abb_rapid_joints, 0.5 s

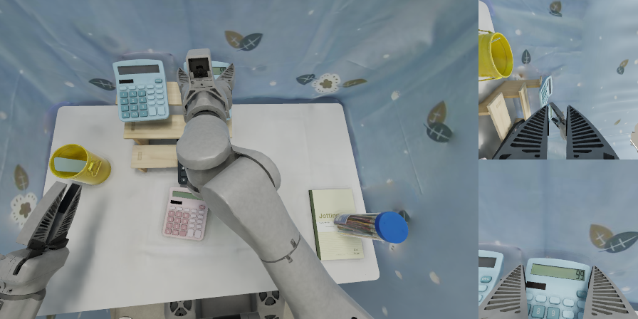R joints -21 7 -29 -83 27 -48 -42, 758 19 221, 86 1 -50, 5 -100 5, 119. L joints 87 21 -23 -102 -106 35 -27, 469 304 229, 93 -36 9, -10 -1 99, 33. Camera 393 -4 663, 27 -9 -96, -7 -99 8
T_ROB_R: MoveAbsJ [-20.7,6.9,-29.0,-82.8,27.4,-48.2,-41.6], vmax, fine, tool0;
T_ROB_R: g_MoveTo 119.1;
T_ROB_L: MoveAbsJ [87.0,20.6,-22.9,-102.3,-105.5,35.4,-27.2], vmax, fine, tool0;
T_ROB_L: g_MoveTo 33.4;

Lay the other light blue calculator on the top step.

T_ROB_R: MoveAbsJ [-25.1,7.0,-28.7,-93.3,28.1,-54.5,-45.3], vmax, fine, tool0;
T_ROB_R: g_MoveTo 120.0;
T_ROB_L: g_MoveTo 33.9;
